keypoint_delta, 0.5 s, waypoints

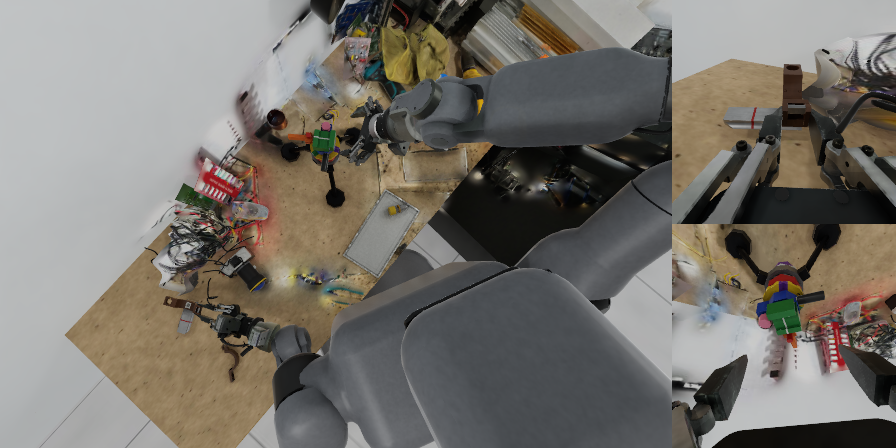R 25 767 295, -50 84 21, -29 7 -95, 88. L -389 1020 -127, -94 23 26, 28 5 96, 24. Camera 1094, 0 99 12, 100 0 0

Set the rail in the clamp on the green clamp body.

R500500500499500496501500504 L502502508496500481509502528
